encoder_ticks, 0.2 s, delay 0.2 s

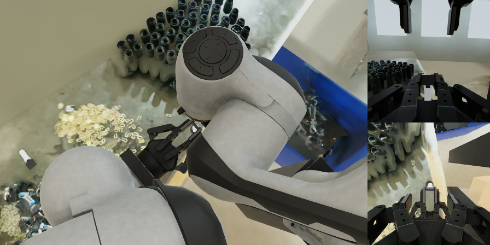R joints 10 -30 10 -165 7 135 59, 313 -124 184, 0 0 -100, -100 1 0, 58. L joints -41 34 24 -149 -112 77 130, 312 -103 95, 1 -100 1, -100 -1 3, 20. Camera 210 5 892, 15 -13 -98, -65 -76 0
2165,1704,2159,167,2127,3586,2718,58,1583,2438,2316,347,771,2924,3524,20

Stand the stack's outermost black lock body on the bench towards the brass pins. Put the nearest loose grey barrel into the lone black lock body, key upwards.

2165,1704,2159,167,2127,3586,2718,58,1587,2458,2311,359,768,2916,3532,0
